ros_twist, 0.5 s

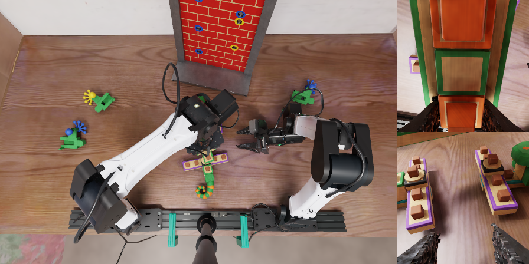R 262 -116 65, 4 93 -37, 100 -4 -1, 43. L 213 9 163, 4 -7 -100, 28 -96 8, 31. Camera 0 21 873, 34 1 -94, 0 -100 -1

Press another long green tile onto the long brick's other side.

right_twist: {linear: {x: 0.000, y: 0.001, z: 0.000}, angular: {x: 0.00, y: 0.00, z: 0.00}}
right_gripper: {position: 0.044}
left_twist: {linear: {x: 0.004, y: -0.005, z: -0.017}, angular: {x: 0.01, y: 0.00, z: -0.01}}
left_gripper: {position: 0.020}
